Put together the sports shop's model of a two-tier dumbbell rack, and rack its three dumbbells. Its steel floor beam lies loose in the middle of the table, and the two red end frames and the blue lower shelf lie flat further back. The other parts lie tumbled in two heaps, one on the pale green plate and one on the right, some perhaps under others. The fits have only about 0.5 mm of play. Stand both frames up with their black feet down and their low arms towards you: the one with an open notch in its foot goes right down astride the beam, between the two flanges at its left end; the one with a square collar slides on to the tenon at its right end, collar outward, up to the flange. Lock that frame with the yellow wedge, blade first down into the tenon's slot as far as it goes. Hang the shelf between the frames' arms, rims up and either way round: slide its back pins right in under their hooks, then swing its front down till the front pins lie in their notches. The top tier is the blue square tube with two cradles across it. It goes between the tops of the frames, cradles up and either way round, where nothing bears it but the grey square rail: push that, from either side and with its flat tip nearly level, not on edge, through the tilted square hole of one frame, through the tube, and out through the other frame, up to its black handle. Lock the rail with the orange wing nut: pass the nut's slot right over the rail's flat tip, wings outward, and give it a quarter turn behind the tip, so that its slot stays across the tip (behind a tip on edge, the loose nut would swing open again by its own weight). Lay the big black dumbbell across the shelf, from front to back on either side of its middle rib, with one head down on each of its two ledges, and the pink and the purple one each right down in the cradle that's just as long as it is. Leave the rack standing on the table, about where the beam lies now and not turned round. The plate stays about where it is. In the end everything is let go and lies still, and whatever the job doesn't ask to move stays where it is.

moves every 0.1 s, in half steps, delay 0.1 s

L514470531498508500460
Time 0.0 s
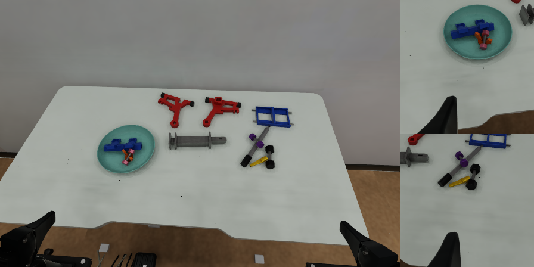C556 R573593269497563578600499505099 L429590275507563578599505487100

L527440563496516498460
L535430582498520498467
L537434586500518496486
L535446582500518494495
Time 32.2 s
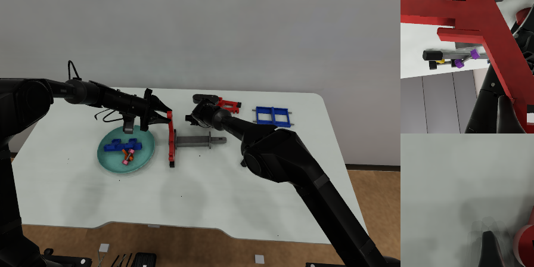C556 R509667377506587549599500489053 L474636363583556504502490599032

hold
hold
hold
hold
R498500498500500500460
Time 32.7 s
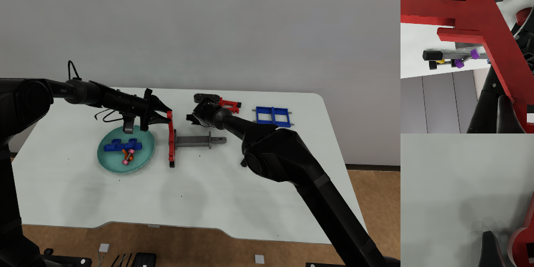C556 R509667378506587549599500488053 L474636363583556504502490599032

R500502498500500500460
R500500498500500500462
R500500498500500500469
R500502498500500500469
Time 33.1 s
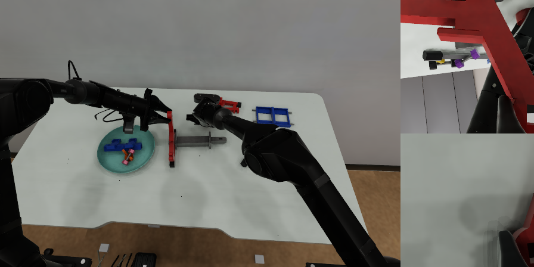C556 R509667378506587549599500488032 L474636363583556504502490599032

R500500498500500500469
R500500498
hold
R498500500
hold
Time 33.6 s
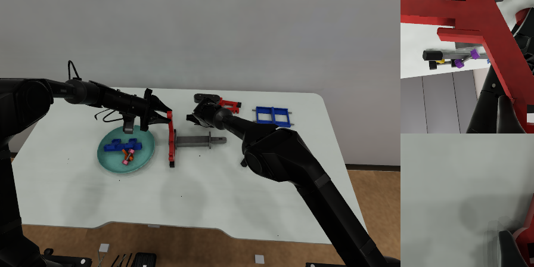C556 R509667378506587549599500489032 L474636363583556504502490599032

R506474498
R514448495
R542446496500504500490
R564448505504506502490
R581450512508508504490
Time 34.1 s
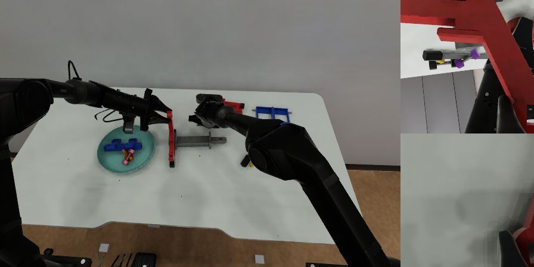C556 R514664374508589545599497488032 L474636363583556504502490599032

R557460519510504505490
R555464517510504503490
R559466513510504503490
R571466508510504503490
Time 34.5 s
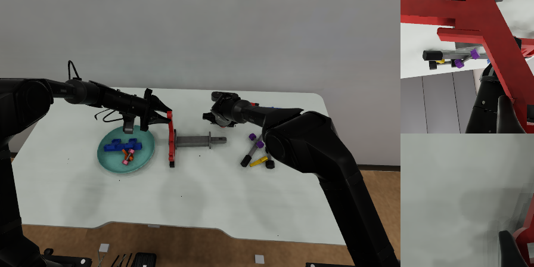C556 R526662373510589545599497484032 L474636363583556504502490599032

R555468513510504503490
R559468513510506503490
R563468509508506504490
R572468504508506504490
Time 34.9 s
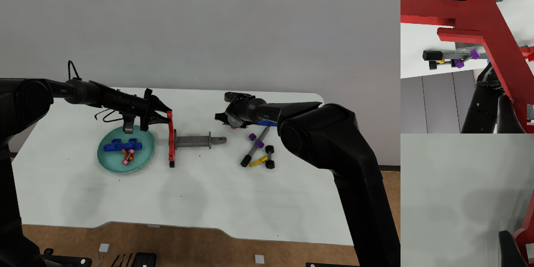C556 R537660371512588546598497480024 L474636363583556504502490599032

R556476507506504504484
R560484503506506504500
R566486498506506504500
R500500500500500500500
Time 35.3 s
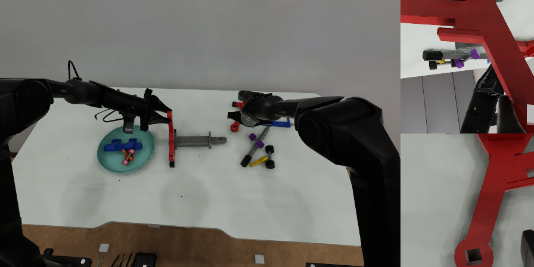C556 R547658370512588546597498477000 L474636363583556504502490599032

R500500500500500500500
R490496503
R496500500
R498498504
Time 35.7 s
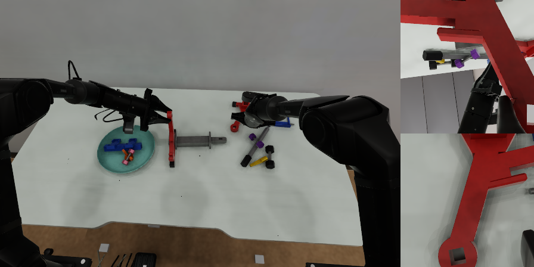C556 R549659369513588545597498476000 L474636363583556504502490599032

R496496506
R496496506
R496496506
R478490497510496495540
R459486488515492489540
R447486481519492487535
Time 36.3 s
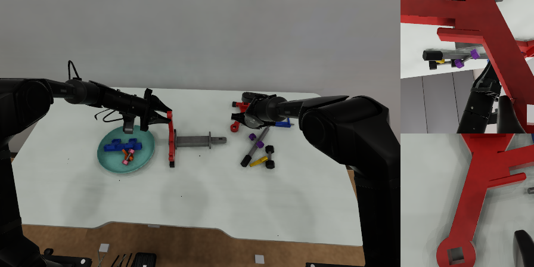C556 R549659369515587547597497476021 L474636363583556504502490599032

R441484483521490487515
R453484487519492489500
R468486492517494489500
R478488493513498489500
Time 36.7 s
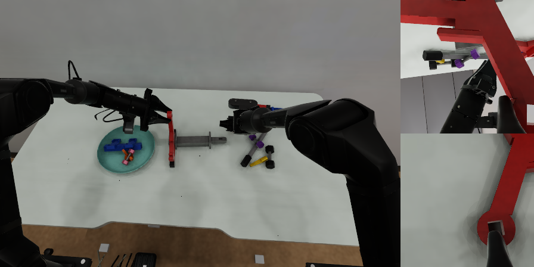C556 R539658366516581556598493483045 L474636363583556504502490599032

R484490497512500491500
R490492497510500491500
R490496495508500492500
R490500493508498492500
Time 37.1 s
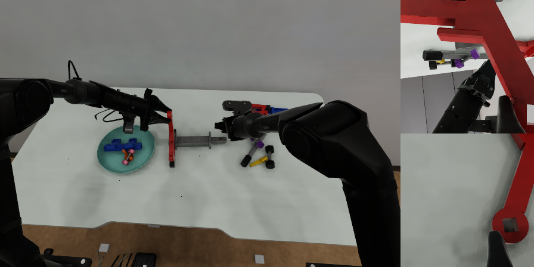C556 R536656365517577561598491484045 L474636363583556504502490599032

R489502491508498492500
R494504492506500494500
R500504496504502494500
R506504498
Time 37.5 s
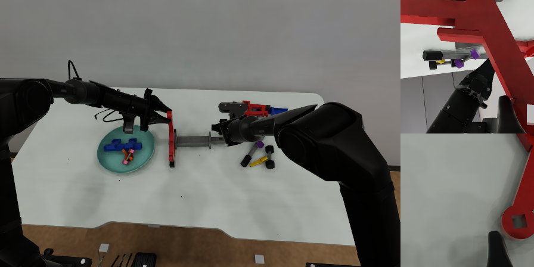C556 R533656365517575564598489486045 L474636363583556504502490599032

R508504498
R506504498
R506504498
R504504498
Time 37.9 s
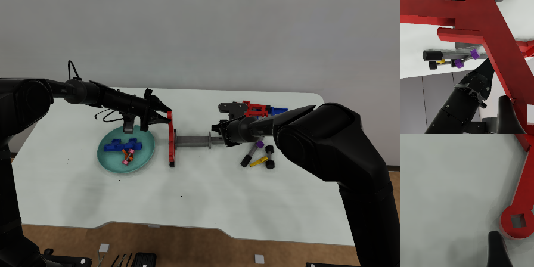C556 R534656365519574564598488485045 L474636363583556504502490599032

hold
hold
hold
hold
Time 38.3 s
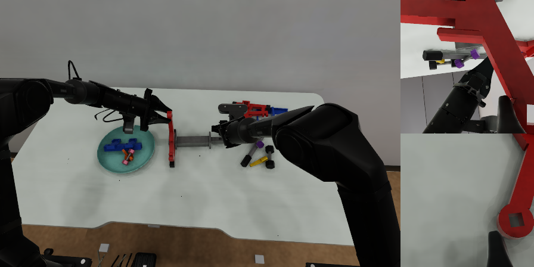C556 R534656364520574564598487485045 L474636363583556504502490599032

R503512514
R505522526
R506526534500498502500
R506516530
R507514526
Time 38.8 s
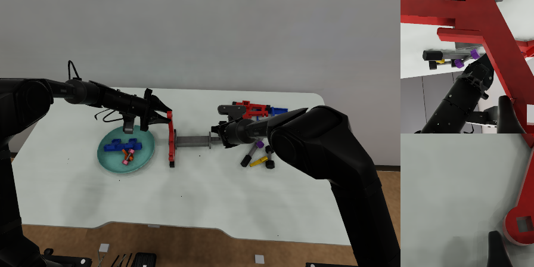C556 R534660367520574564598487484045 L474636363583556504502490599032

R505514522
R503514518
R503512518500498500500
R503512518
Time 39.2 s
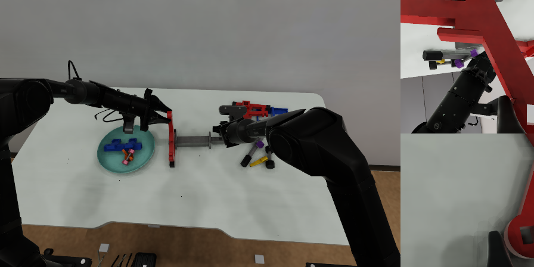C556 R536663369520574564598486485045 L474636363583556504502490599032

R503510518
R507510518
R505506514
R503502512
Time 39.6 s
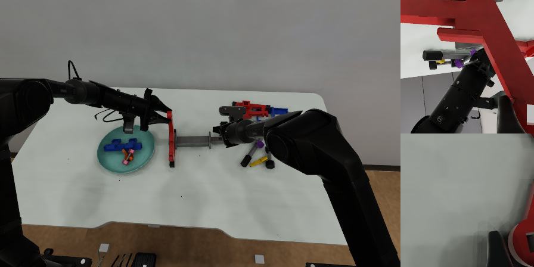C556 R536666370521574564598486484045 L474636363583556504502490599032

R501498510
R500498508
R500498508
R500498508
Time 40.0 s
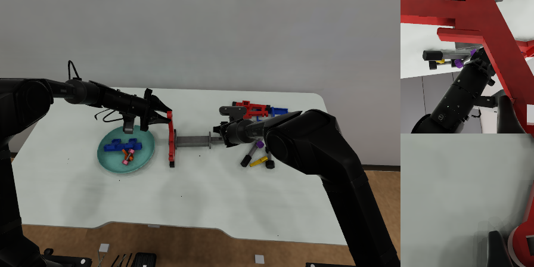C556 R536666371521574564598486484045 L474636363583556504502490599032

R498498506
R498498504
hold
hold
